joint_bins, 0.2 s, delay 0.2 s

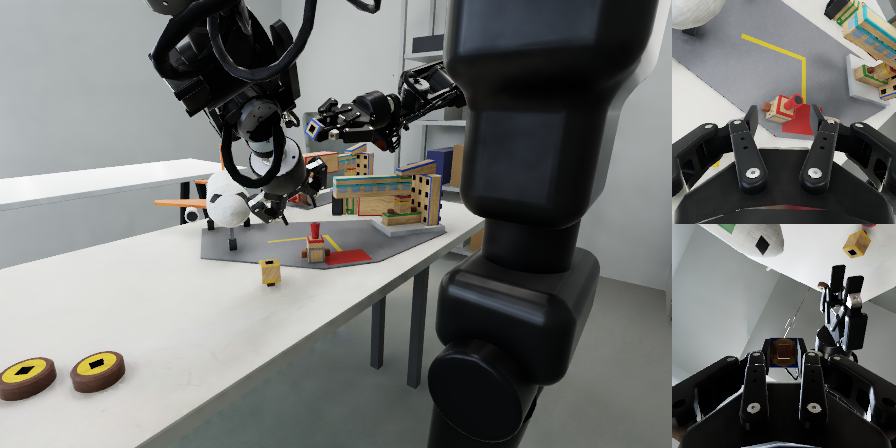R joints 56 -30 13 90 37 12 -15, 367 49 255, 23 94 -25, -89 9 -45, 31. L joints -43 51 -12 -101 76 -15 3, 337 135 122, 38 -62 -68, -44 -77 46, 56. Camera -131 587 296, 62 -73 -29, -77 -64 0

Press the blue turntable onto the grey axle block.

128 128 128 128 128 128 128 0 135 118 136 124 162 149 149 168
